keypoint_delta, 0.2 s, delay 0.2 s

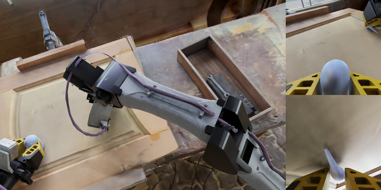R -151 590 323, -24 87 44, -94 -31 10, 17. L -328 561 164, 31 27 91, 95 0 -32, 28. Camera 703, -5 88 47, 100 6 0

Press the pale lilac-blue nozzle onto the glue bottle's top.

R536458489468506463502514465 L521475502489499501543499486
